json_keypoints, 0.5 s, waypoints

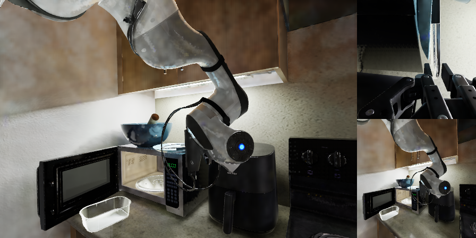R 718 -118 310, 87 46 -15, 13 7 99, 21. Camera 6 -293 425, 93 37 0, 37 -93 -2
{"arm": {"points": [613.1, -173.7, 327.6, 715.3, -119.3, 290.0, 720.6, -116.6, 330.2]}}

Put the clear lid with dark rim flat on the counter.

{"arm": {"points": [613.3, -173.8, 328.8, 716.8, -118.2, 302.2, 719.2, -116.9, 322.0]}}
